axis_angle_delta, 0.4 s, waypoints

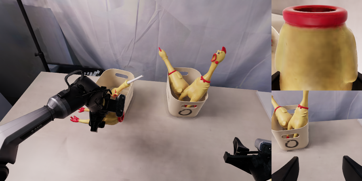R 222 -320 282, 91 -9 -40, -10 -99 0, 57. L 333 147 197, 33 5 -94, -94 2 -33, 77. Camera -21 -25 727, 68 8 -73, 12 -99 0

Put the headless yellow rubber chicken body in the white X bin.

right position: 0.0 0.0 0.0; rotation: 0.92 0.36 -0.15 0.1; gripper: 5.8
left position: 8.1 -2.1 7.0; rotation: -0.93 -0.34 -0.12 15.3; gripper: 3.5
